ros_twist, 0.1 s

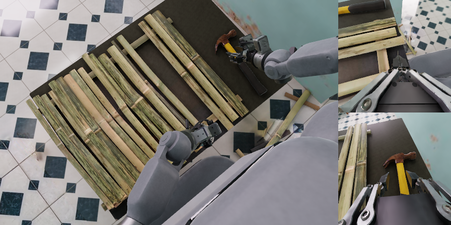R 404 -502 50, 64 -7 -77, -11 -99 0, 50. L 190 -233 31, -10 -65 -76, -97 23 -7, 2. Camera 140 43 1157, 19 -15 -97, -62 -78 0

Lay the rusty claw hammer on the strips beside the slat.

right_twist: {linear: {x: 0.000, y: 0.000, z: 0.000}, angular: {x: 0.00, y: 0.00, z: 0.00}}
right_gripper: {position: 0.050}
left_twist: {linear: {x: 0.007, y: -0.005, z: -0.003}, angular: {x: 0.03, y: 0.20, z: 0.18}}
left_gripper: {position: 0.000}
